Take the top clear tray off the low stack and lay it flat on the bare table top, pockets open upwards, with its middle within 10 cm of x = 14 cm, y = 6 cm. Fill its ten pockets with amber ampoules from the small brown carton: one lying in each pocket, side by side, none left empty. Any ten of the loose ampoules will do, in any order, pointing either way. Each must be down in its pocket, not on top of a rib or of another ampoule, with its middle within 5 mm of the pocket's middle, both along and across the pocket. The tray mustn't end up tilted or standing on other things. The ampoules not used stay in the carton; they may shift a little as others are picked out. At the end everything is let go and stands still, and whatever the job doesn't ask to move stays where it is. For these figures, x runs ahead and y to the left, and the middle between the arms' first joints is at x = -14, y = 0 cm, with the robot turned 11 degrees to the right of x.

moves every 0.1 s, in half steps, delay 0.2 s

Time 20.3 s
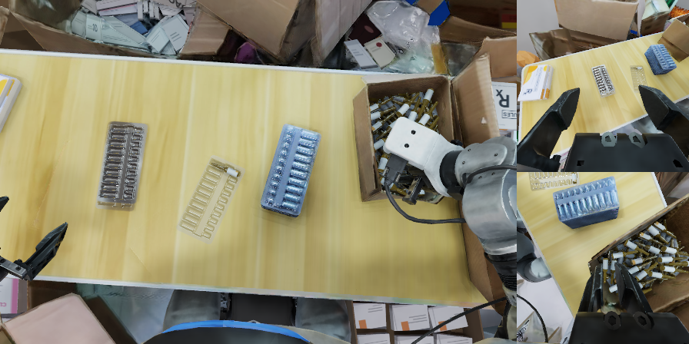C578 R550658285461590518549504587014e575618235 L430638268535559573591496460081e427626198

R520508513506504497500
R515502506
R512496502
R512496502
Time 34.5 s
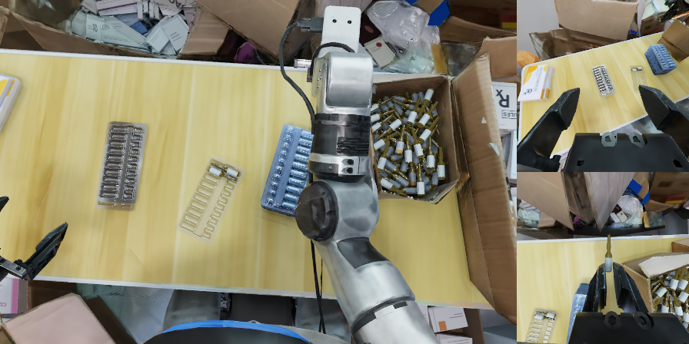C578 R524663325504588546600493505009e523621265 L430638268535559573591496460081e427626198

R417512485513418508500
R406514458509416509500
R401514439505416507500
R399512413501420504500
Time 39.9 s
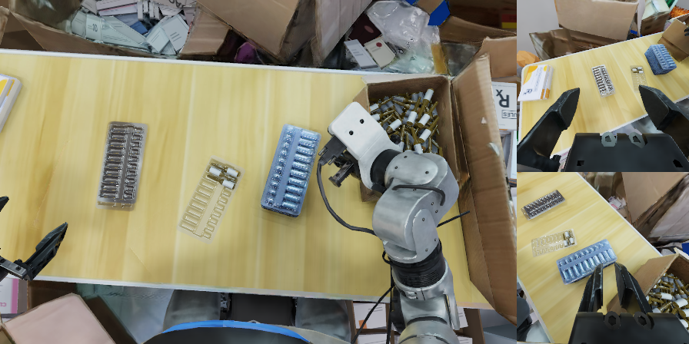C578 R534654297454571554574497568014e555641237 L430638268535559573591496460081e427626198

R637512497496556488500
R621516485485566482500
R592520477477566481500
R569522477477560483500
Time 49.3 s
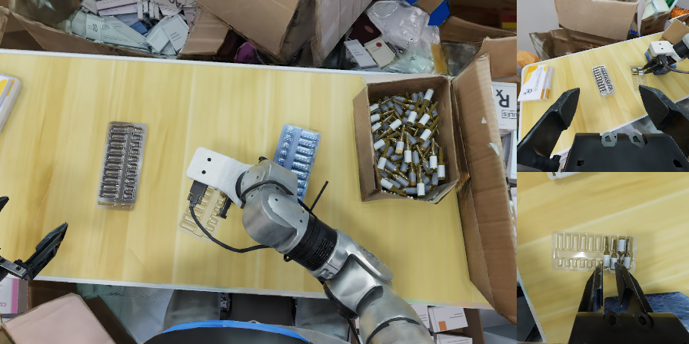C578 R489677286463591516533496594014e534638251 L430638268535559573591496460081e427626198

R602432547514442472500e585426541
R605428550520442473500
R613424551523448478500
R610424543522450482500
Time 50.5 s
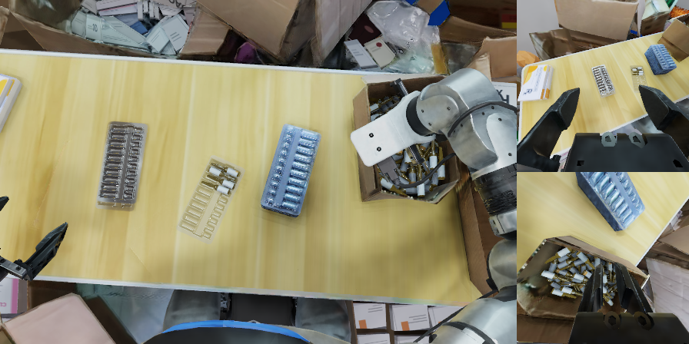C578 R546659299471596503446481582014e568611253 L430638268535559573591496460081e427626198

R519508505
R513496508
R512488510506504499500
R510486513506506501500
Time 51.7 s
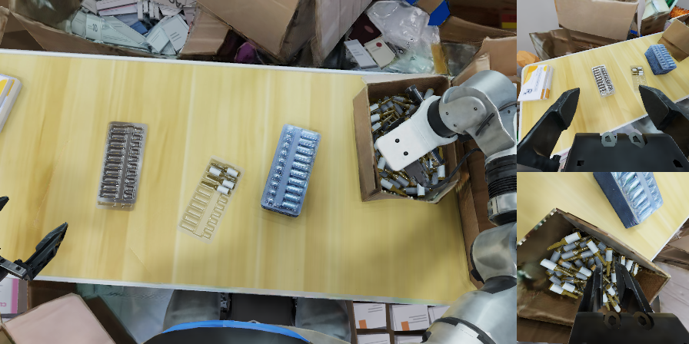C578 R549661299469595502445480581014e566612255 L430638268535559573591496460081e427626198

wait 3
R498508500
R496516503
R492526503
R492534501
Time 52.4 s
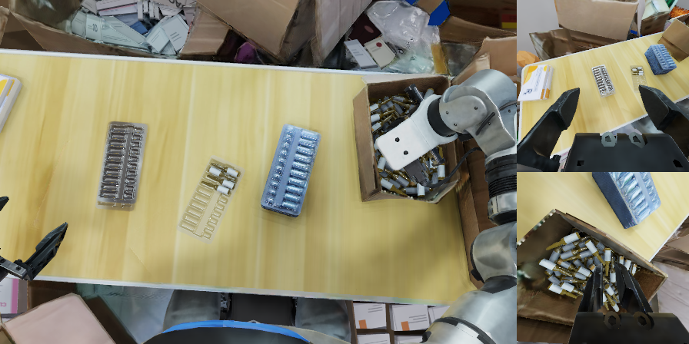C578 R548662300467594503445479581014e565613255 L430638268535559573591496460081e427626198

R494534499
R497532496
R499526496
R501522494
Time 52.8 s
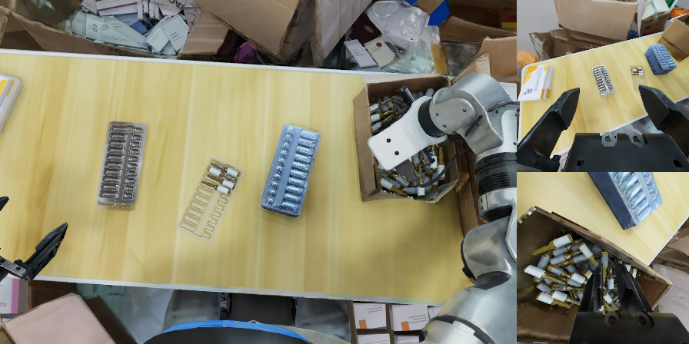C578 R547665301467594504445478581014e564614256 L430638268535559573591496460081e427626198

R501520492
R501516492
R501512494
R501512494
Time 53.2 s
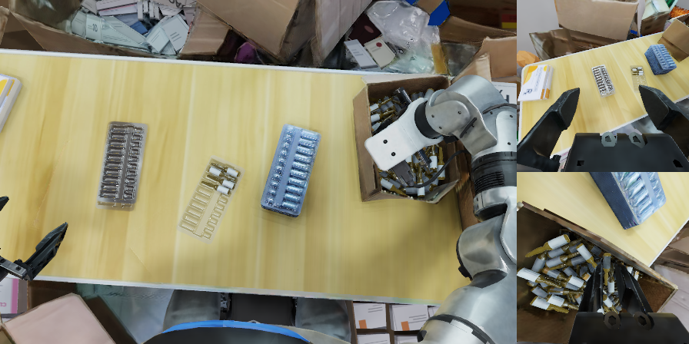C578 R546666301467594504445478581014e563615256 L430638268535559573591496460081e427626198

R503512493495500497492
R503510493498500498492
R501506496
R501506496
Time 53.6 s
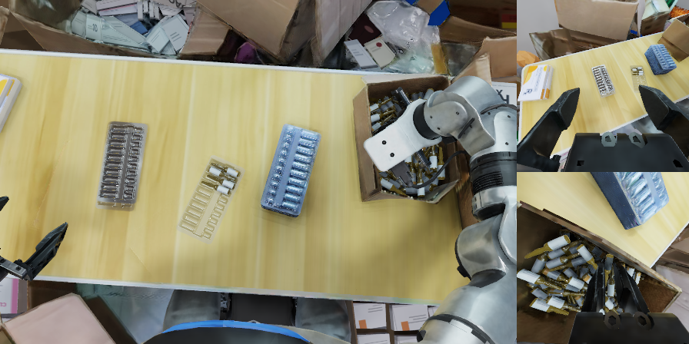C578 R546667300468595503445479581010e563615256 L430638268535559573591496460081e427626198

R501506496
R501504496
R503490493498502500500
R505476491496504503500
R510450476496518511500
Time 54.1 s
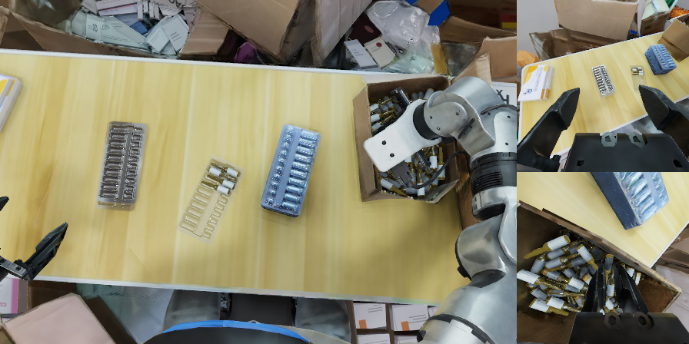C578 R547667300468595503445479581010e565614255 L430638268535559573591496460081e427626198

R512422472497530523500
R492408461495546535500e565448425
R465408459495556545500e556440420
R423430460488562551500
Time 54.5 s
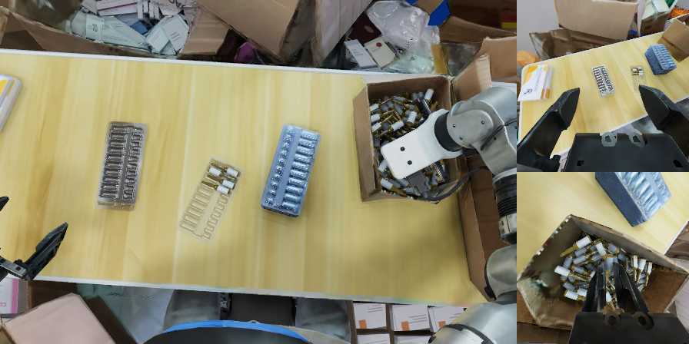C578 R551659293463593503460481590010e571611247 L430638268535559573591496460081e427626198

R379452466484562553500
R349470489485554547500
R345488496484548537500
R345512504486538527500
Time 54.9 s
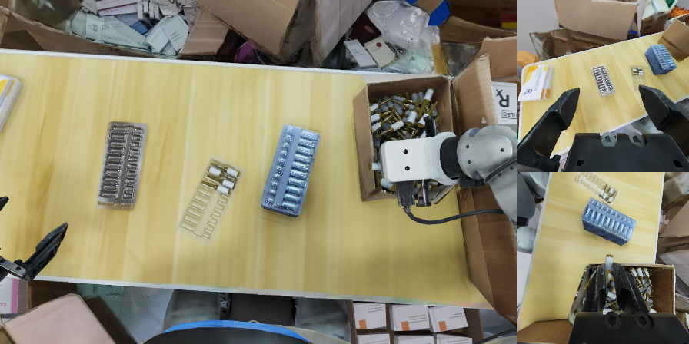C578 R532652286440579513504487599010e576608240 L430638268535559573591496460081e427626198

R353526505486532516500
R363542505486528502500
R371550504486526490500e399586577
R381564492486524476500e371584569
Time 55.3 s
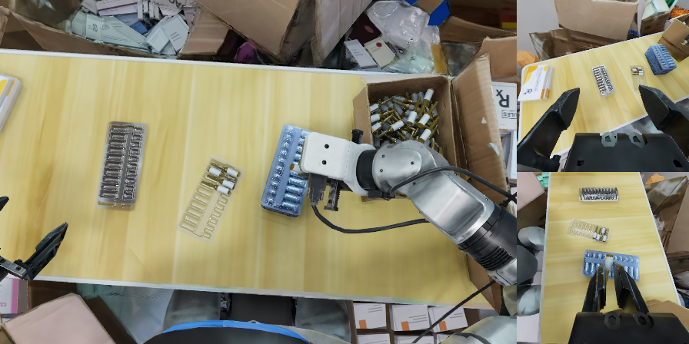C578 R504658286435574517523498597010e565619249 L430638268535559573591496460081e427626198

R395568490487528466500
R427566497492526461500
R441566487488522463500
R469552499496516472500
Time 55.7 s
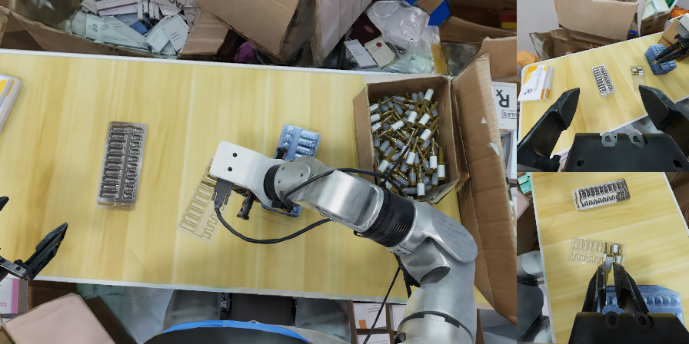C578 R485668282447583516533503594010e547630257 L430638268535559573591496460081e427626198

R478538501497510482500
R496518513505504491500
R493502509
R489490510506498501500
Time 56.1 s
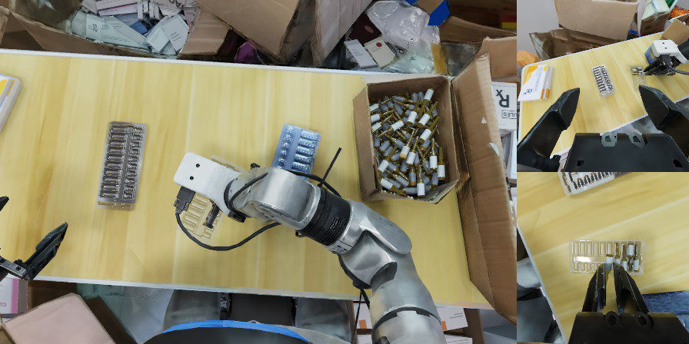C578 R481678280461591514541503591010e535633257 L430638268535559573591496460081e427626198

R491488509
R491488509
R491488507
R491490507
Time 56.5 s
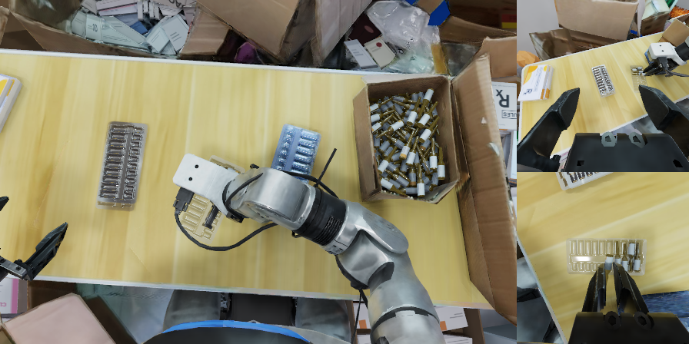C578 R481678280462591515540501592009e534633257 L430638268535559573591496460081e427626198

R493492505
R494494503
R496496501
hold
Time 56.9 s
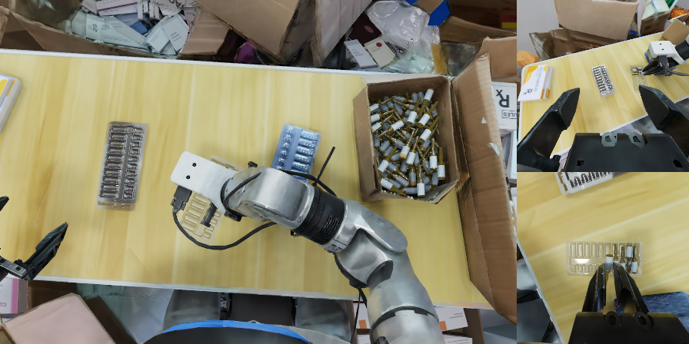C578 R481677281461591517540500592009e533633257 L430638268535559573591496460081e427626198

hold
hold
R494506503
R489512506
R487522506
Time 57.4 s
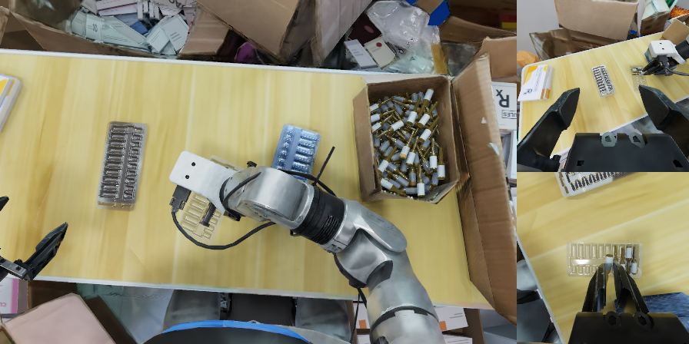C578 R480676282460590517540500592009e533633258 L430638268535559573591496460081e427626198

R492532503
R494532503
R498528500
R498522498
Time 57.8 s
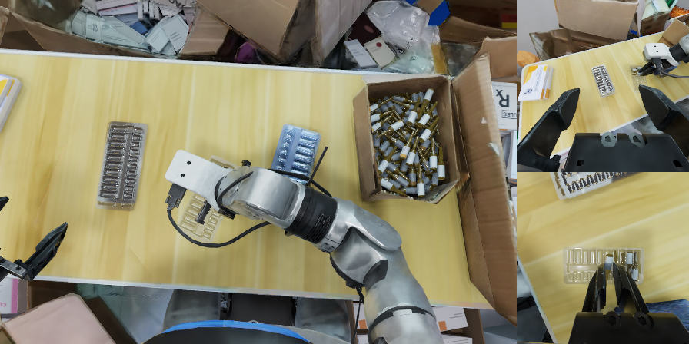C578 R478680283461590518540500591009e532633258 L430638268535559573591496460081e427626198

R500518498
R501514496
R503510495
R503508495496500501506
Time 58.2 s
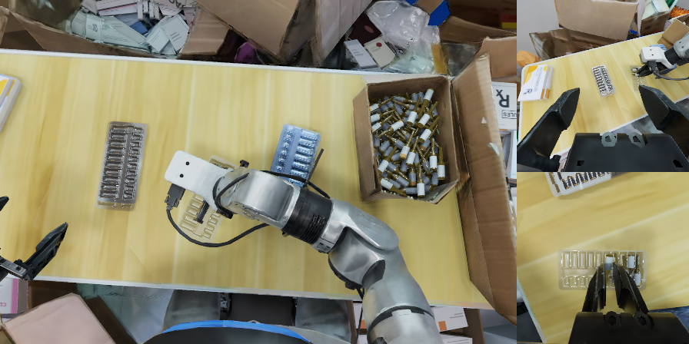C578 R477682283461590518540499591009e531633257 L430638268535559573591496460081e427626198

R503508495496500501506
R505508495
R506506497
R504504497
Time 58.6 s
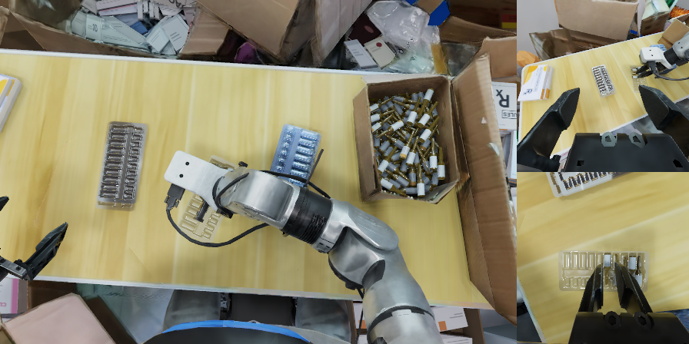C578 R477683283460590517540500592014e531633257 L430638268535559573591496460081e427626198

hold
R508490499
R514478502
R535458507501498504500
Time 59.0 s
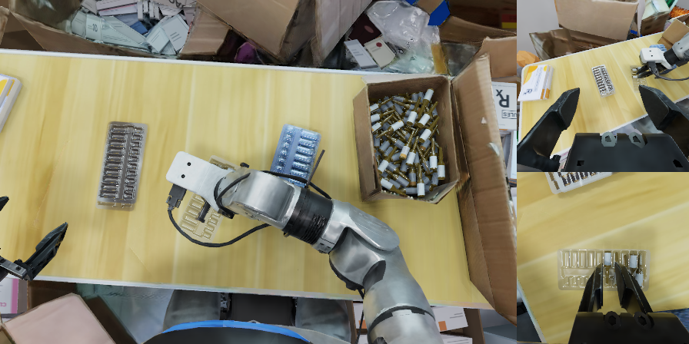C578 R479682283461590517540500592014e534633258 L430638268535559573591496460081e427626198

R557446513501496506500
R584434521504496510500e597460513
R599430523502496512500e612446505
R609422521502500514500
